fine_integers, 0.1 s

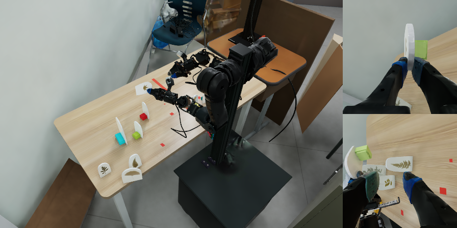R 366 52 223, 52 65 -55, 2 -65 -76, 27. L 354 206 210, 91 41 0, 29 -64 -71, 5. Camera -435 716 1048, 52 -43 -74, -64 -77 0
36590,5187,22304,-22063,2691,-6336,2701,35441,20557,20960,-17596,3262,-14677,542

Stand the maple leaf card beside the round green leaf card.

36608,5159,22313,-22062,2694,-6327,2752,35443,14099,19851,-17694,5475,-15523,0
